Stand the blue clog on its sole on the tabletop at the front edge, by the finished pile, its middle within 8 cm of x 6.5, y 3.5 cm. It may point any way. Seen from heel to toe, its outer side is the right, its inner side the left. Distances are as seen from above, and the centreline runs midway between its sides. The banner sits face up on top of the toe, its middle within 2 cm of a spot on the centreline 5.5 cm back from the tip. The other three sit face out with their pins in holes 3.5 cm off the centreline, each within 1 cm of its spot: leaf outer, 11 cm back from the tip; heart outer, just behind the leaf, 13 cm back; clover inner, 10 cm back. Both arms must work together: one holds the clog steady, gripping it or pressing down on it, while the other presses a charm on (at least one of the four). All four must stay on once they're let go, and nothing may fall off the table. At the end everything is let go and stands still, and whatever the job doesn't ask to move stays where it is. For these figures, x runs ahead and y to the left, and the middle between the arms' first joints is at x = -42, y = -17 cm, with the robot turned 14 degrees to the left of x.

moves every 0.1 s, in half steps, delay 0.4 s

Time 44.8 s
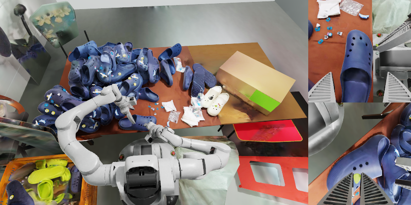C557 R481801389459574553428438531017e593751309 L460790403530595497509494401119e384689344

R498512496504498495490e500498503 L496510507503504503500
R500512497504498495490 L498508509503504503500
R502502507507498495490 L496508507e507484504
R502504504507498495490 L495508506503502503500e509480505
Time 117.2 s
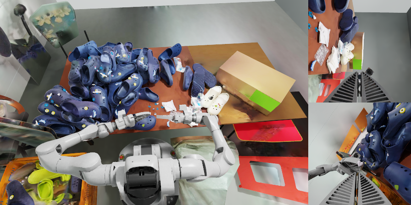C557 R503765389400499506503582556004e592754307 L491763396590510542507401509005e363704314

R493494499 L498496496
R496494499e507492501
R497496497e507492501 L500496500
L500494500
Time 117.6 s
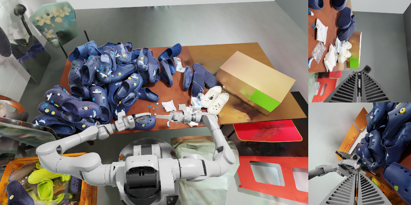C557 R502765390400500507503582557004e592753307 L491762393591505541502400509005e363705314

R499496502 L499494502
R499496502 L499496502
R499494502 L500496500
R499496502 L500496500
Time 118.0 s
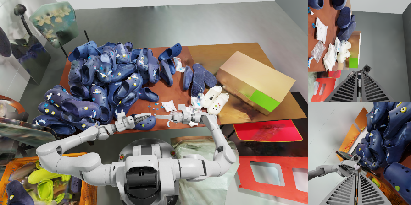C557 R502765390400499506503582557004e593752307 L491763393591505541501400509005e363706314

R499496502 L499496502
R500496500 L499496502
R500496500 L500496500
L500496500
L499496502
L500496503
L502496501
L500496500
L500496500
L500496500
L500496500
L500496500
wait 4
R496498502
R490498505503500500500
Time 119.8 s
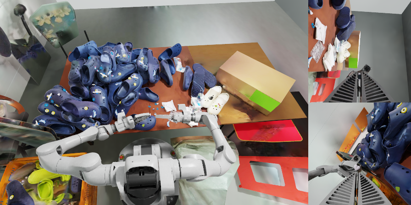C557 R502764390400499506503582557004e593752308 L491762393591504541501400509005e363706314

R490498505
R490498505506500500500
R492498506
R492500506506500500500
R492502506
R490500505504500498500e507492504
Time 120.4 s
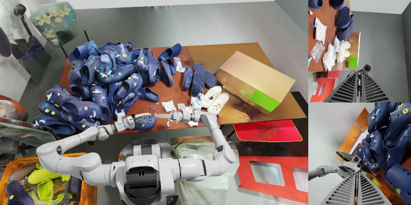C557 R500763391400499506503581558004e592753308 L491762393591504541501400509005e363706314

R492500506e509490505
R493498508504500498500
R492498506
R490500505503500500500
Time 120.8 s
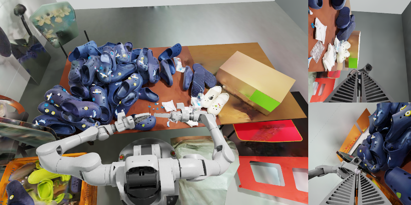C557 R498763392400498506502580560004e592753309 L491762393591504541501400509005e363706314

R489502501
R489502501
R489504501
R490504499
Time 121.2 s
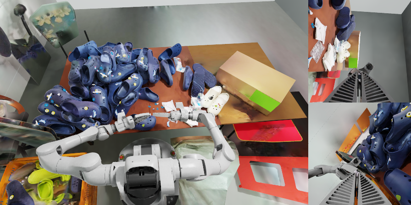C557 R497762393400499506503578562004e592752310 L491762393591504541501400509005e363706314

R490504499e506494500
R493502499e507494501
R495500503
R493498502
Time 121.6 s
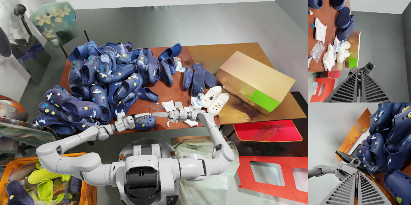C557 R495762393400499506503578563004e592752310 L491762393591504541501400509005e363706314

R493498502
R500500500
R500500500
R503502500
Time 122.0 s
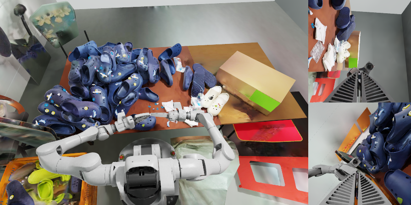C557 R493763393400499506503578562004e592752310 L491762393591504542501400509005e363706314

R501500498
hold
hold
R501502498501500498521
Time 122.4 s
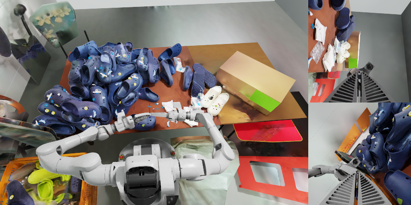C557 R493763393400499506503578562004e592752311 L491762394591504542501400508005e363705314

R503500497501500498521
R501496496502500501513
R498492493
R497496497
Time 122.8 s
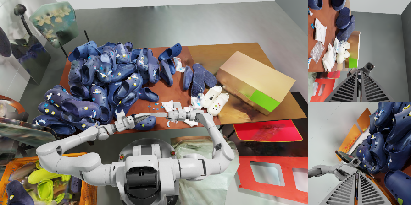C557 R493763393400500506504578562011e592752310 L491762393591504542501400508005e363705314

R494498500
R493498502
R494498500
R496498499
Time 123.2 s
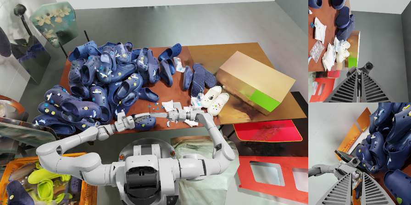C557 R493763393400500506503578563023e592752310 L491762393591504541500400509005e363706314

R496498499
R497498497
R497496497
R497496497
